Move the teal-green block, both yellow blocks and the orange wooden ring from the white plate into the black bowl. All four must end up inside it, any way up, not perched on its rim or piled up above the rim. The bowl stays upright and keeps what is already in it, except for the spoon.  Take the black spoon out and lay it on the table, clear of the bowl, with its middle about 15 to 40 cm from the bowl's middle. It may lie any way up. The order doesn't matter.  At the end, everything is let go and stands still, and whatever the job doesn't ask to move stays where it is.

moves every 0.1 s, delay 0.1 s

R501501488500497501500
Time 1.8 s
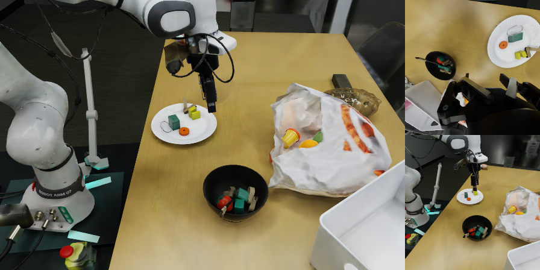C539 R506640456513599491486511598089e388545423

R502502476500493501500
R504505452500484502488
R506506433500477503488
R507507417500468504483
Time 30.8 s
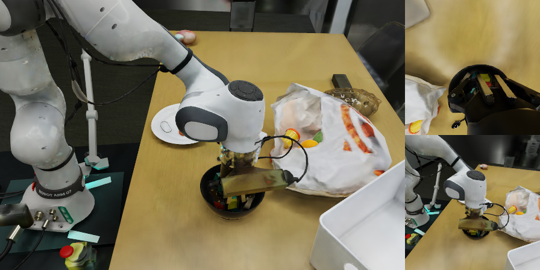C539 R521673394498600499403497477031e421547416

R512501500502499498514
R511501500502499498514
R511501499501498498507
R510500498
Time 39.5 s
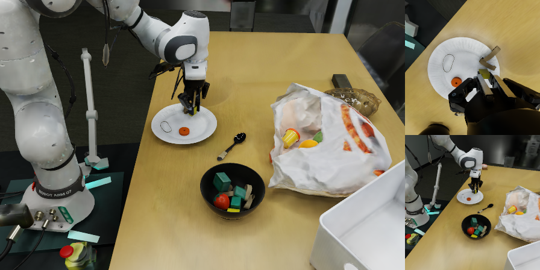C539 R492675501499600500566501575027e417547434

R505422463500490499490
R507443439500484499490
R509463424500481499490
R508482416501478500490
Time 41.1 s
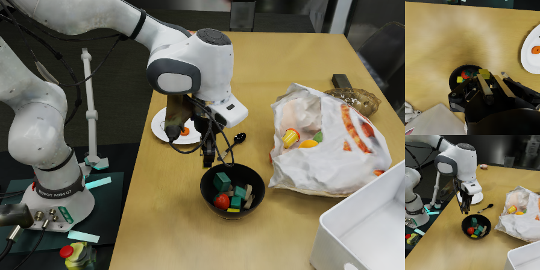C539 R505656414499600502496498600027e395545414

R512543475497497499490
R510535488497497499490
R509524494498497499490
R509512495498498498490
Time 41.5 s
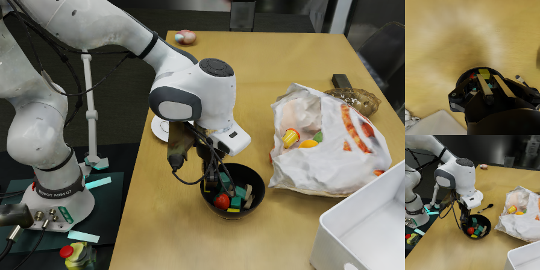C539 R506667406498600501494498600027e403544414

R508503496499498498490
R508499496499498497514
R507498497499498497514
R507498497499499497514
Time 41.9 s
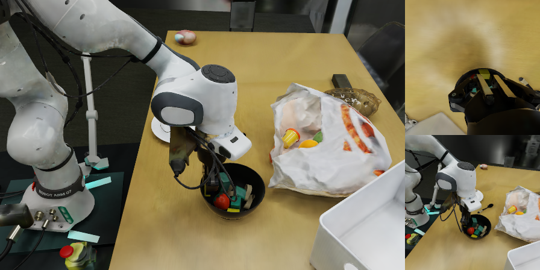C539 R506670406498600501494499600034e405544415

R507498497499499498507
R505498497
R504499497
R503499498
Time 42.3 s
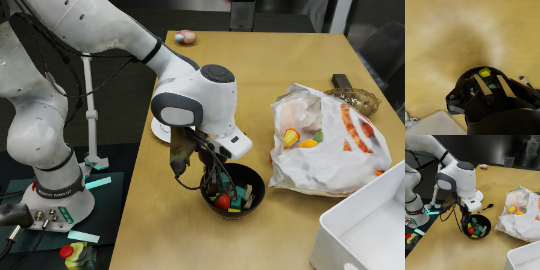C539 R508670405500600501493499600041e405544415

R502499500
hold
hold
hold
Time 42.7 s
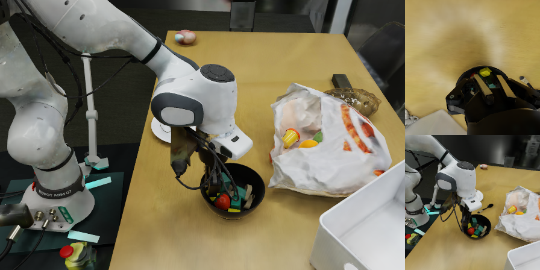C539 R508670405500600500492500600041e405544415

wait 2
R500488500
R499477500
R493463518
R485453536
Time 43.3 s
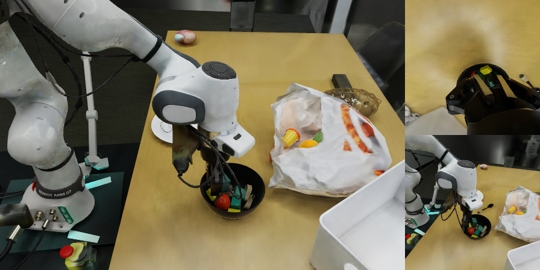C539 R509667405501600500492500600041e404544414

R476460561
R469472578
R464486586500501500507
R461496589501501501507
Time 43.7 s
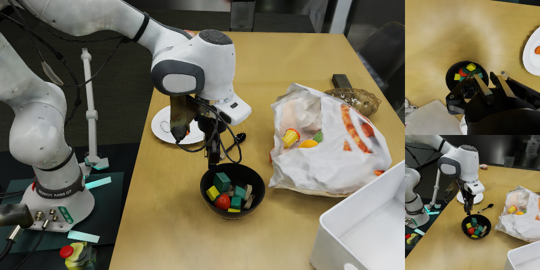C539 R506657422501600499491501600042e396545415

R459500588501502501508
R460501586501502501500
R461504585501503501500
R462507584502503502500
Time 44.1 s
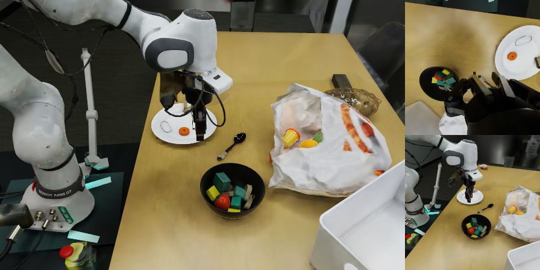C539 R496656452502600499490502599051e392545416

R466519575502503502500
R471531567501503501500
R480536549501503501500
R486538535501503502500
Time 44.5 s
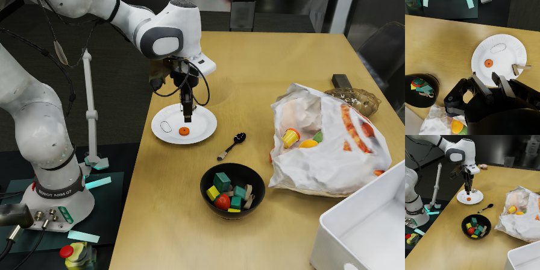C539 R488660472502600499490501599051e393545419

R492527519502503502500
R495516510502503502500
R496507505502503501500
R496502503502503500500
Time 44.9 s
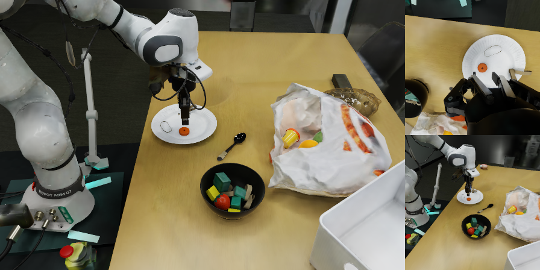C539 R486668478500600499490502600051e398544422

R496501503502503500500
R496501503502503500500
R496501502
R496501500
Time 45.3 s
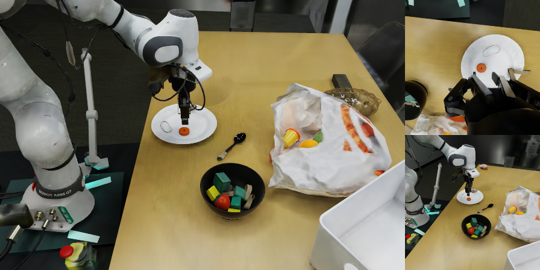C539 R485668479500600500492500600051e399544422

R497501498
R499500497
R500499497
R500498498
